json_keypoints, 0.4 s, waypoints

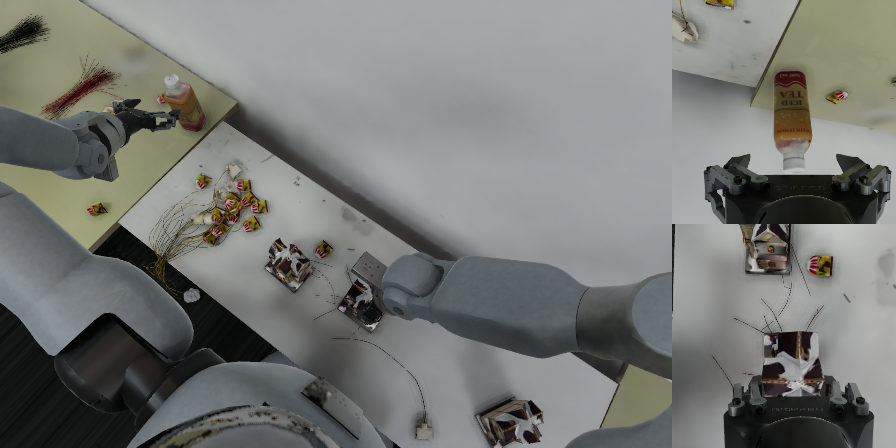R 286 51 82, 0 18 -98, 100 -1 0, 59. L 356 716 180, 74 32 -59, -38 92 2, 101. Camera 103 9 1001, 29 22 -93, 60 -80 0
{"right": {"points": [285.8, 30.1, 200.5, 246.2, 51.7, 82.4, 325.4, 51.0, 82.3]}, "left": {"points": [266.7, 677.4, 250.3, 332.3, 772.3, 181.3, 378.9, 660.6, 178.3]}}

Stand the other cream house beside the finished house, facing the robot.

{"right": {"points": [286.8, 30.0, 197.8, 250.8, 51.0, 79.6, 323.0, 50.3, 79.6]}, "left": {"points": [266.8, 677.6, 250.5, 332.2, 772.7, 181.4, 379.1, 660.4, 178.3]}}
